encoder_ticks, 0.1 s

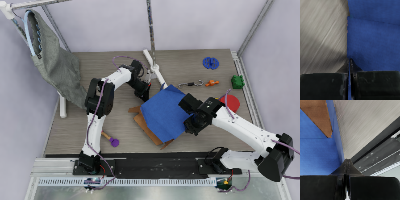R joints 45 69 58 -73 8 100, 140 -150 128, 18 -3 -98, -81 -57 -13, 0. L joints -22 132 102 -52 40 15, 359 43 25, -16 -63 -76, -59 -56 59, 0. Camera -175 17 950, 51 1 -86, -1 -100 -2
2560,2829,2703,1216,2139,3184,0,1795,3555,3207,1454,2501,2214,0

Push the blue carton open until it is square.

2558,2856,2726,1273,2141,3194,0,1784,3555,3225,1435,2500,2223,0
